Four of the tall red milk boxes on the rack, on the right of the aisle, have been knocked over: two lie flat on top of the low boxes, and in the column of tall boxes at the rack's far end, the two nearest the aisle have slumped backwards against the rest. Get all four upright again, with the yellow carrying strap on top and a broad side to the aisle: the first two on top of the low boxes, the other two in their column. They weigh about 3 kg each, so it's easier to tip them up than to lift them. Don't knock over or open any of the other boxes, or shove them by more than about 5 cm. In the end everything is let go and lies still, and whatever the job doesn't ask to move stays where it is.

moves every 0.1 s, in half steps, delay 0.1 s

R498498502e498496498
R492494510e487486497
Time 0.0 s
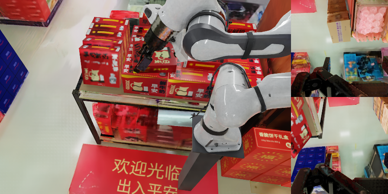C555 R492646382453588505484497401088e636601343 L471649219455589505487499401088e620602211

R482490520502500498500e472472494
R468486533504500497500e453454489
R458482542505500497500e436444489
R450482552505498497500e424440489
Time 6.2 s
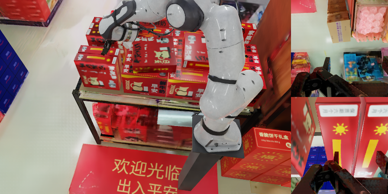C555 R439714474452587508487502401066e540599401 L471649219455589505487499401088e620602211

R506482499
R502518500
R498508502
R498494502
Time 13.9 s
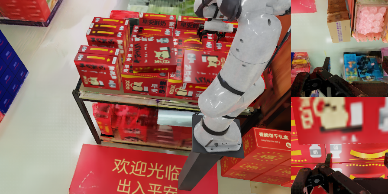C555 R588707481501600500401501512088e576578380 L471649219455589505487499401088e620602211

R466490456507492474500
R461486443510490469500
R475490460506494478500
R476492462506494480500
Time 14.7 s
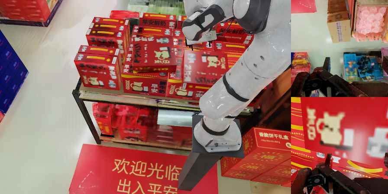C555 R576704465533594509405533502088e581575365 L471649219455589505487499401088e620602211

R469496460508492478500
R468496456506494478500
R474494456506492472500
R469496458507492476500
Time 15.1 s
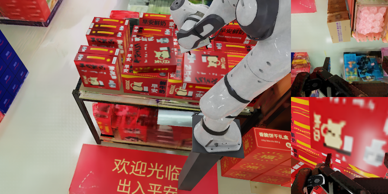C555 R571703457548587515413549498088e581574361 L471649219455589505487499401088e620602211

R468498456506492478500
R475496458505492474500
R469500458508492478500
R464504456508492478500
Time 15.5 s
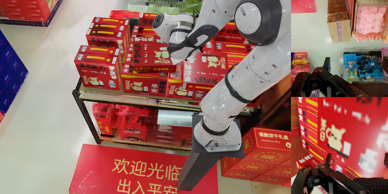C555 R562702446563574524425566495088e576574360 L471649219455589505487499401088e620602211

R473502459505492474500
R469502460505494476500
R464506456506494478500
R469502458505492474500
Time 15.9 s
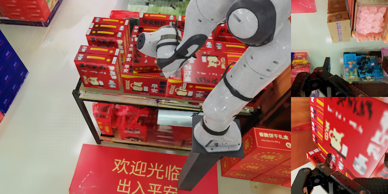C555 R557703439571564529435576493088e570575362 L471649219455589505487499401088e620602211

R469504458505492476500
R464506454508494478500
R467504458505494476500
R466504456505492476500
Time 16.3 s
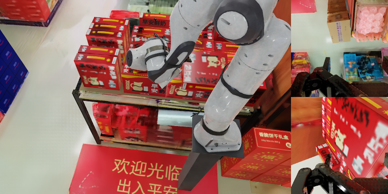C555 R551703431579549536449586493088e561577366 L471649219455589505487499401088e620602211

R463512453507492476500
R469512460506494472500
R472512463506494478500
R473532467506494478500
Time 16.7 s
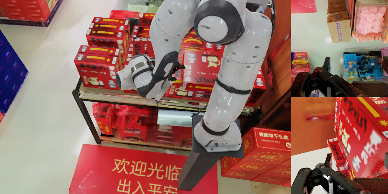C555 R544705421584532544467594494088e546582371 L471649219455589505487499401088e620602211

R481542477505492474500
R483542477505492476500
R485552485506494482500
R494550499503496485500
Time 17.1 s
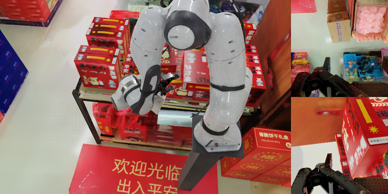C555 R541714416585517549483598496088e528594376 L471649219455589505487499401088e620602211

R496570499506494478500
R495552495505496485500
R506540509504498491500
R523534522502498491500
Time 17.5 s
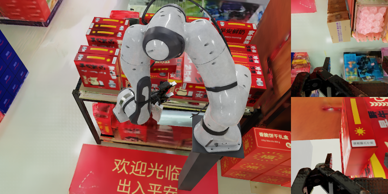C555 R540725416585505552495600499088e515609381 L471649219455589505487499401088e620602211

R535552521501496487500
R544542525503496493500
R542508534
R546492535
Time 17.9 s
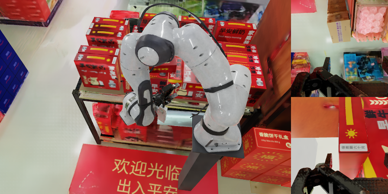C555 R548732421584499554501600501088e511616384 L471649219455589505487499401088e620602211

R533500520
R523504513
R519502512
R526500515
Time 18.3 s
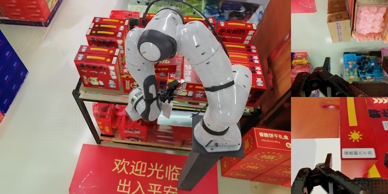C555 R554732425584500554500600500088e514614386 L471649219455589505487499401088e620602211

R523502513
R516500509
R514500507
R514500507
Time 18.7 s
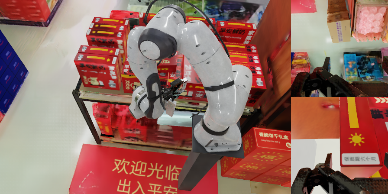C555 R558732427584500554500600500088e515614387 L471649219455589505487499401088e620602211

R514500509
R514500509
R509500506
R504500501
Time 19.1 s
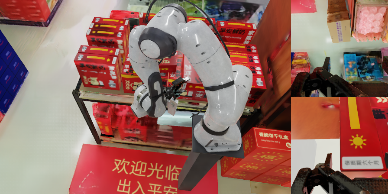C555 R560732429584500554500600500088e515613388 L471649219455589505487499401088e620602211

hold
hold
hold
R504502499500500500460
R508504498500500498460
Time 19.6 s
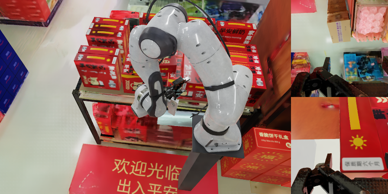C555 R561732429584500554500600500087e515613388 L471649219455589505487499401088e620602211

R508504500500500498460
R506504501500500500460
R502502502500500500460
R505500503500500500460
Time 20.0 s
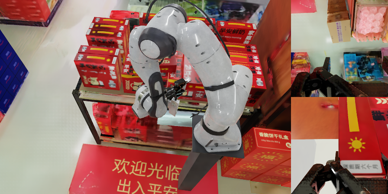C555 R561732429584500554500600500061e515613388 L471649219455589505487499401088e620602211

R505488505494500501460
R506474507488500502460
R509448512478500505460
R508428517475500505490
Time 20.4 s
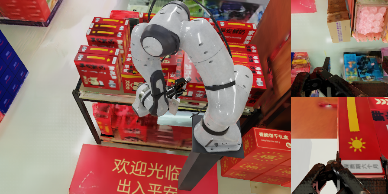C555 R561731429584505554498600494059e519608387 L471649219455589505487499401088e620602211

R511412522469500507490
R516406527467500507490
R517406533464500505490
R516412539464498504490
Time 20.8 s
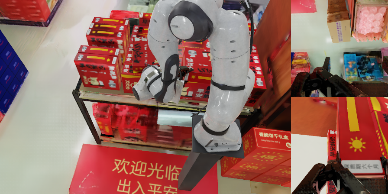C555 R562716433583523551492595470059e540588380 L471649219455589505487499401088e620602211

R516420546464498502490
R515422550464498502490
R516426556464500504490
R516428558464502502490
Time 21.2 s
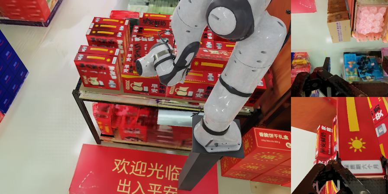C555 R564702441580540544490582444059e561577369 L471649219455589505487499401088e620602211

R517434562464500502490
R518438564464500502490
R526446564465500501490
R530452565467502501490
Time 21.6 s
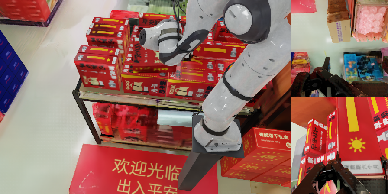C555 R566692453578553533488564424059e571575364 L471649219455589505487499401088e620602211

R526466548478502501490
R527468550478502501490
R530468553473500499490
R532470555476502501490
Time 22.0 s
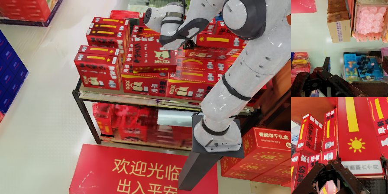C555 R570687463577560523488548413058e572575367 L471649219455589505487499401088e620602211

R537474558476502501490
R532478557471500500490
R526476554476502501490
R524484554477504499490
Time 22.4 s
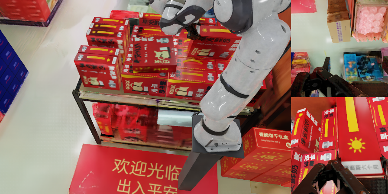C555 R575683474575565511488530405058e569577374 L471649219455589505487499401088e620602211

R519488549475500497490
R515488550475502497490
R513490532485502497490
R508496521489502496490
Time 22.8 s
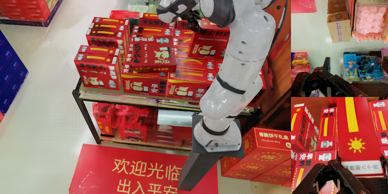C555 R577682484575566501488514402058e563580384 L471649219455589505487499401088e620602211

R508498519489502498490
R507500523487502497490
R504502520489502498490
R503504514491502498490
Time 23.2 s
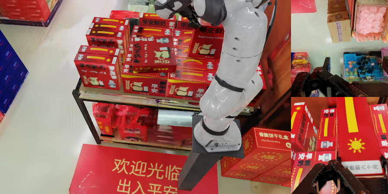C555 R577682488576565496489507401058e560583389 L471649219455589505487499401088e620602211

R503504514492502500490
R501506514492502500490
R501506512492502500490
R500506508494502499490
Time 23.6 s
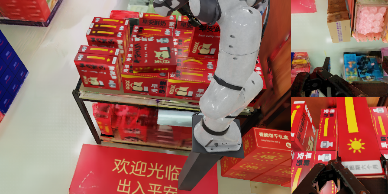C555 R578683491576564493489502401058e558586393 L471649219455589505487499401088e620602211

R498506502
R498506498
R498506498
R498506498
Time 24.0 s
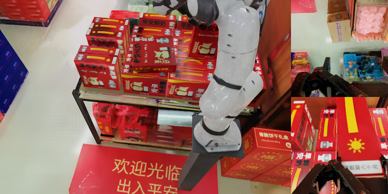C555 R578683492577564491489500401058e557587394 L471649219455589505487499401088e620602211

R498506498
R498506498
R498506498
R498506498
R498506498
R498506498
R498506498
R498506498
R498506498
R498506498500502500530
R498504498500502500530
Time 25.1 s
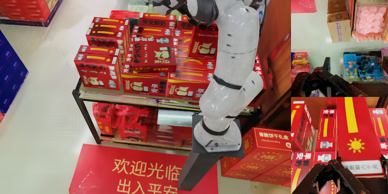C555 R578683492577564491488500401058e557587395 L471649219455589505487499401088e620602211

R496504499500502500530
R494500501500498500523
R491476504500498500514
R486462503500500500505
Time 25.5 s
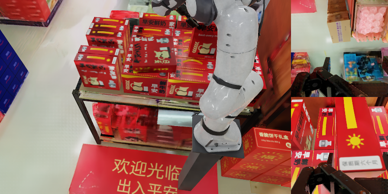C555 R576684492576564490488500401086e557587395 L471649219455589505487499401088e620602211

R474442503
R464432504
R456420505
R456416505
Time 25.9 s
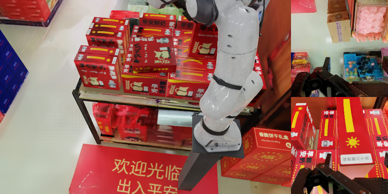C555 R570673493576564490487500401088e556587394 L471649219455589505487499401088e620602211

R476448503
R496482501
R508504500
R505498503
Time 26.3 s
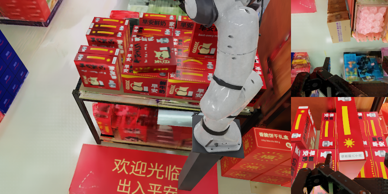C555 R566665493576564490487499401088e555587393 L471649219455589505487499401088e620602211

R500492502
R504494499
hold
hold
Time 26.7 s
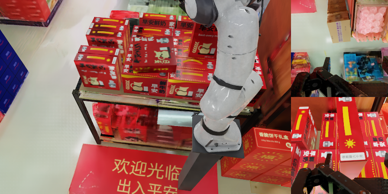C555 R566664493576564490487500401088e555587393 L471649219455589505487499401088e620602211

R496504501502500502500e500500500
R486518503507504505500e498502502
R471536506513512512500e495506507
R457554511518518519500e493510514
R444566518523524524500e490514519
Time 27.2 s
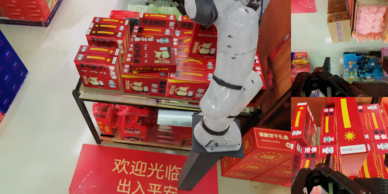C555 R562669494572569491482506402088e555587394 L471649219455589505487499401088e620602211

R435574520526530527500e488516521
R423576522529538529500e487520525
R417578526529544531500e485522528
R412576529529548533500e487524527
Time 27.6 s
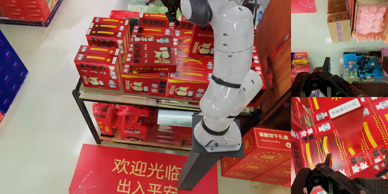C555 R548684498555583491456519412088e552590398 L471649219455589505487499401088e620602211

R410572531529554533500e487522525
R411566533527558533500e489524525
R415558534523558532500e489524525
R422550537521558530500e491524524
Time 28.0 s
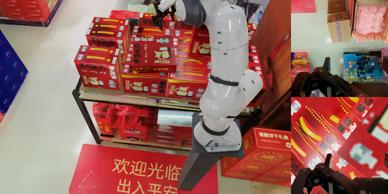C555 R530698504530595492421520442088e550595403 L471649219455589505487499401088e620602211

R430542537518556529500e490522522
R438536537516552525500e492520520
R450530533511546522500e494520518
R461522529508538519500e493516516
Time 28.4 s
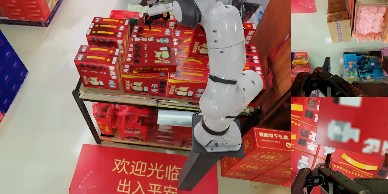C555 R516707511509600497402508480088e548599407 L471649219455589505487499401088e620602211

R472514522505528513500e496512511
R484508513504516507500e497506505
R491502506501506504500e498504502
R496500503
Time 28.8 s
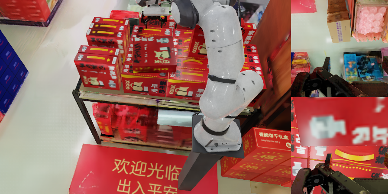C555 R511709515501600499400501497088e547601409 L471649219455589505487499401088e620602211

hold
hold
hold
R494516509
R488532519
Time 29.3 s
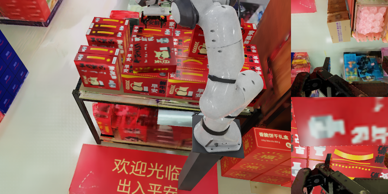C555 R511710515500600499400500497088e547602409 L471649219455589505487499401088e620602211

R483546528
R481546528
R483544524
R484546522
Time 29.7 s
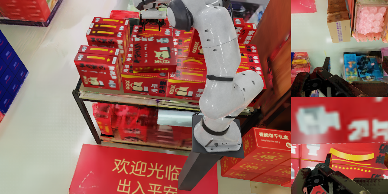C555 R508718519501600499400501497088e545609414 L471649219455589505487499401088e620602211

R491552514
R496552509
R498548498
R497546495
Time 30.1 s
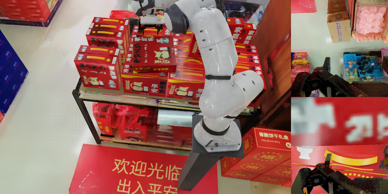C555 R507729521501600499400501497088e543615418 L471649219455589505487499401088e620602211

R497528478
R501512465
R502496451
R506496443
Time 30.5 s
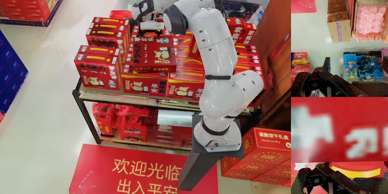C555 R507734518500600500400500497088e542614417 L471649219455589505487499401088e620602211

R509500429
R507502427
R508502431
R508502431
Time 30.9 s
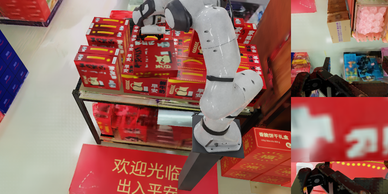C555 R508734507500600501400500497088e543607411 L471649219455589505487499401088e620602211

R509502435
R508502439
R507502454
R507500464
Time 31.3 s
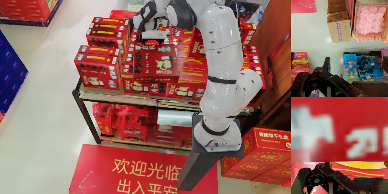C555 R509733497500600501400500497088e544601406 L471649219455589505487499401088e620602211

R504482481
R503464493
R501428496
R501406494
